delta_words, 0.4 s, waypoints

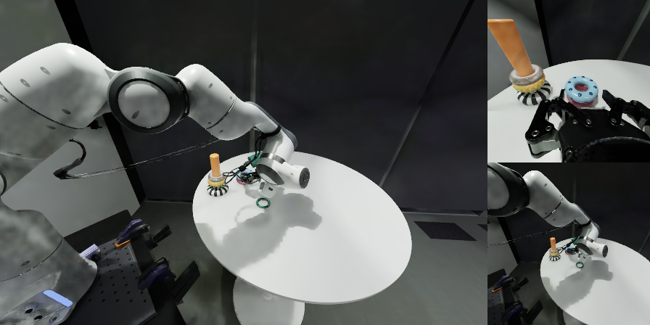R 14 451 696, -52 42 74, 82 0 57, 88. Camera 513, -1 49 87, 100 2 0

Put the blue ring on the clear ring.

R left 9 down 11 away 17 ccw 2
